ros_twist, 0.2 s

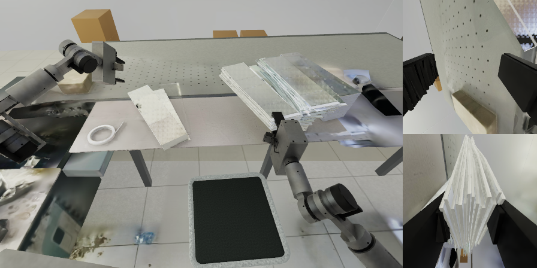R 616 -161 131, 99 11 -2, 2 2 100, 32. L 863 482 136, 77 2 -64, -64 -2 -77, 72. Base. Head 8 46. Camera 125 8 550, 69 11 -72, 14 -99 -2

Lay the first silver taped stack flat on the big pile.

right_twist: {linear: {x: 0.000, y: -0.005, z: 0.015}, angular: {x: 0.00, y: 0.00, z: 0.00}}
right_gripper: {position: 0.000}
left_twist: {linear: {x: 0.042, y: -0.020, z: -0.016}, angular: {x: 0.00, y: 0.00, z: 0.00}}
left_gripper: {position: 0.072}
cmd_vel: {linear: {x: 0.000, y: 0.000}, angular: {z: 0.00}}
head: {pan: 0.00, tilt: 0.00}
